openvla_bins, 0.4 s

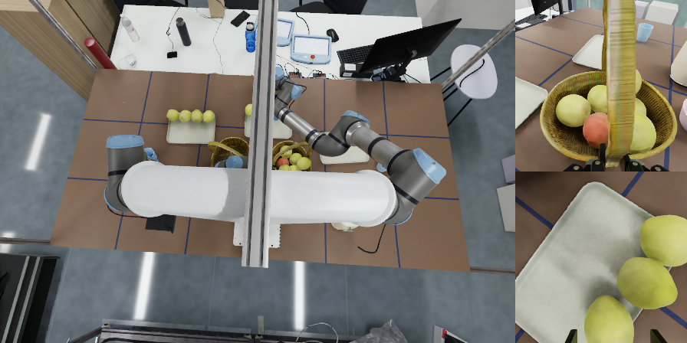R 102 -405 1692, 1 36 93, -56 -77 30, 87. L 89 -40 1535, 68 1 73, 35 88 -34, 22. Camera 1587, 0 -29 -96

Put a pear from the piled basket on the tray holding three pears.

128 128 128 128 128 128 254 128 128 128 128 128 128 0
